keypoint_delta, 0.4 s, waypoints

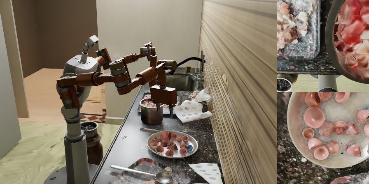R 151 632 1380, 11 99 -4, 69 -11 -71, 84. L 100 629 1733, 0 100 0, -13 0 -99, 84. Camera 817, 0 34 94, 100 0 0

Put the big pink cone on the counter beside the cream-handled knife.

R516576508471491508472512507 L500500500
